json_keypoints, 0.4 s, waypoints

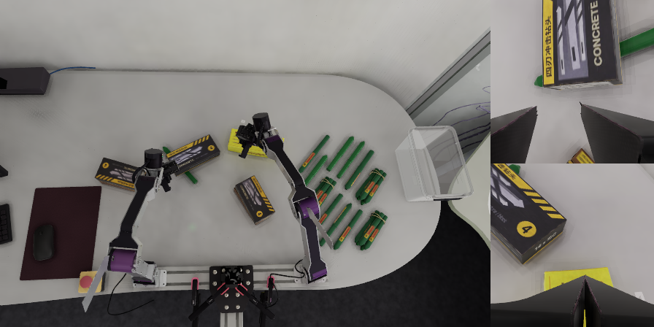R 536 -30 104, 42 54 -73, 89 -38 24, 0. L 413 260 112, 58 0 -82, -76 -36 -54, 38. Camera -7 14 1301, 33 -6 -94, -2 -100 5
{"right": {"points": [485.5, -95.1, 191.4, 527.3, -26.1, 102.0, 545.2, -33.7, 106.8]}, "left": {"points": [343.5, 259.4, 210.0, 390.6, 249.2, 96.4, 434.5, 270.0, 127.2]}}

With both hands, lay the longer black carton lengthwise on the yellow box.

{"right": {"points": [497.9, -44.2, 189.6, 529.3, 31.3, 101.2, 548.1, 27.9, 107.2]}, "left": {"points": [343.4, 259.3, 209.9, 390.8, 249.1, 96.5, 434.5, 269.9, 127.4]}}
